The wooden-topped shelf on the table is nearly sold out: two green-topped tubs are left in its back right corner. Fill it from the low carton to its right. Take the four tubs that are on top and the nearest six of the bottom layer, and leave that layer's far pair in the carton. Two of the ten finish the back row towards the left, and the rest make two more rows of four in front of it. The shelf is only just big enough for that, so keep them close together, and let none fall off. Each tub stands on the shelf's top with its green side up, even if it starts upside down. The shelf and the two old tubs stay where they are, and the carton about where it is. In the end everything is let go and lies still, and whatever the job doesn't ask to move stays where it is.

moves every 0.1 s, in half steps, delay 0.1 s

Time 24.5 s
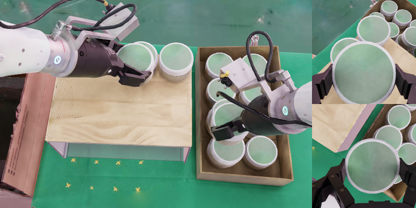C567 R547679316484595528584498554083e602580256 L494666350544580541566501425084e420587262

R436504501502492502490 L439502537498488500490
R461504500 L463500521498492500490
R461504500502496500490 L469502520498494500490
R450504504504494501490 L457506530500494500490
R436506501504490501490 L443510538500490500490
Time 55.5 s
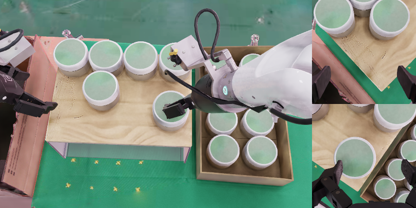C567 R524675330479591536584498554096e587582263 L444671332532589532570500429097e403582248

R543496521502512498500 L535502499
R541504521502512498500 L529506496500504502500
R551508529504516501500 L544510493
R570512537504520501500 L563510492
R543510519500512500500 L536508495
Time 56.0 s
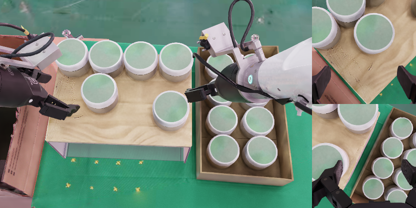C567 R538675338485590542591497541096e592583261 L456672331532589532569500428097e404582249

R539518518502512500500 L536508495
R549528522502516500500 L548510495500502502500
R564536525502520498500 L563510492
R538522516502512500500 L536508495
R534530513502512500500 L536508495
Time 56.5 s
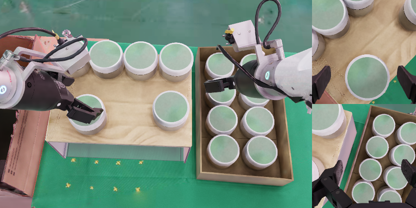C567 R550680343490589545596496528096e596586260 L468673330532589531568501427097e407582252

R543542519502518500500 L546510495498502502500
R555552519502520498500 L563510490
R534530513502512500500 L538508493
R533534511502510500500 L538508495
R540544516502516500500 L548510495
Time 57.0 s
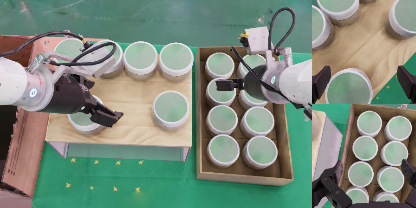C567 R558689347496588548599497515096e598592259 L479675329532590530568500427097e412582256

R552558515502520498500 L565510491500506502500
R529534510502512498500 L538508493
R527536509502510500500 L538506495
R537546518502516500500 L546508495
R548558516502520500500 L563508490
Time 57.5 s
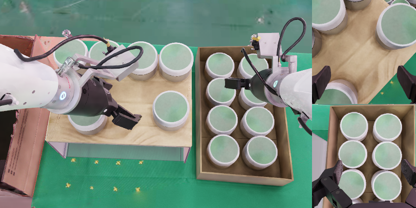C567 R568699351502587550600497500096e598598258 L490676327532590530567500426097e418582260

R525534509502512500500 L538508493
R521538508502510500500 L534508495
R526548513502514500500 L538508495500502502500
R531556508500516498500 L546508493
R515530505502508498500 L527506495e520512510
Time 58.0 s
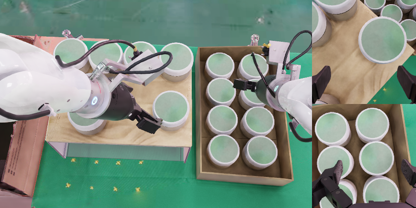C567 R577711354509586551599498486096e595605258 L501678326532590529566501425097e424582263

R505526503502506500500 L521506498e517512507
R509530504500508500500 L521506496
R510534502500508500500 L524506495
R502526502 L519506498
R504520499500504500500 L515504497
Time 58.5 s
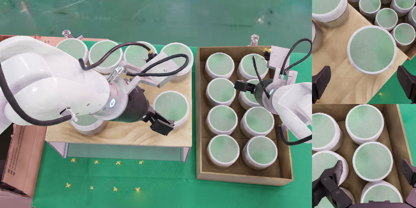C567 R579718356513585551598498479096e591610258 L507678325532590529566501425097e429583265

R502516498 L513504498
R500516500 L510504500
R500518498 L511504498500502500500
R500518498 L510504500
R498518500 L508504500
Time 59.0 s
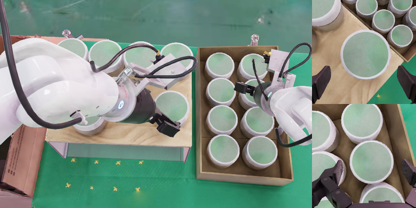C567 R580721356514585551597498477096e590612258 L510679325532590529565501424097e431583266

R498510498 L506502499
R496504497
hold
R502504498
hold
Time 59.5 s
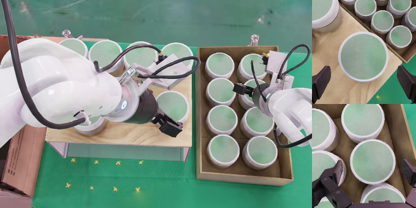C567 R580723356514585551597498477096e589613258 L511679325532590529565501424097e431583266

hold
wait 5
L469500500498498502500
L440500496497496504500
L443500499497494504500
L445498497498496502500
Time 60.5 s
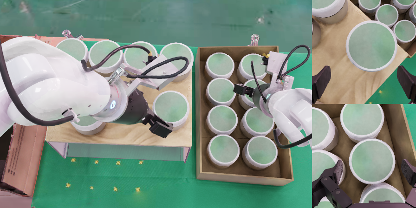C567 R580723356514585551597498477096e589613258 L504680324530591528566501425097e428583265

L436496495498496502500
L423496497497492504500
R502506502 L429496496497494504500
R504514503 L430496494498494502500
R502516502 L425496495498494502500
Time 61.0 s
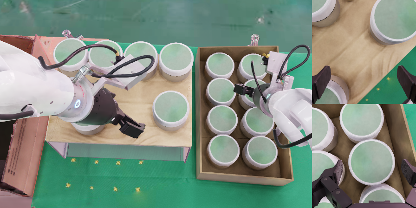C567 R580724356514585551597498477096e588614258 L488680323527593527570501428097e420582261

R499516504 L425496495497494504500
R499514506 L431496496498492502500
R499512504 L441496498498494502500
R497506504 L465498499
R497506504 L476496499
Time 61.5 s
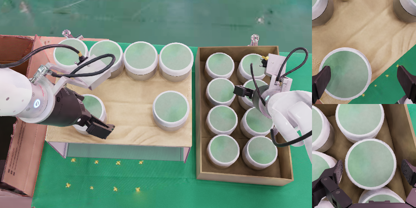C567 R581728357514585551597497477096e586616258 L471680322523594526573501432097e412582256

R497506504 L472496496498498500500
R498506502 L467498500
R498504502 L476496499
R498504502 L482496498500498500500
R498504502 L486496499
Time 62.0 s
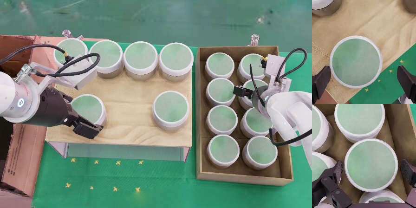C567 R581729357514585551597497477096e584617258 L465680322522594525574501433097e409582254

R498504502 L485496501
R498502502 L484496499500498502500
R498502502 L484496499
R498502502 L490496500
R496502501 L492498500
